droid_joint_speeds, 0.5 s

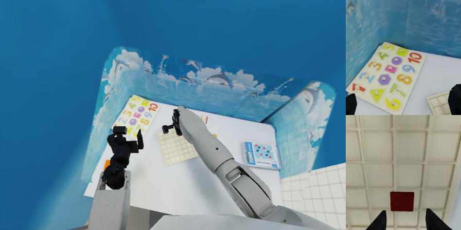R joints -21 1 32 57 78 -12 76, 550 17 36, 0 0 -100, 96 28 -1, 38. L joints -32 4 3 -125 4 27 1, 438 249 294, 92 0 -39, 0 -100 -1, 89. Torso joints -111. Base. Head 0 60. Camera 162 59 913, 50 0 -87, -2 -100 -1

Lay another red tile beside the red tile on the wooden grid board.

[0.18, -0.42, 0.01, 0.45, -0.16, 0.31, 0.10, 0.56, 0.00, 0.00, 0.00, 0.00, 0.00, 0.00, 0.00, 0.01, 0.000, 0.000, 0.000, 0.000, 0.00, 0.00]
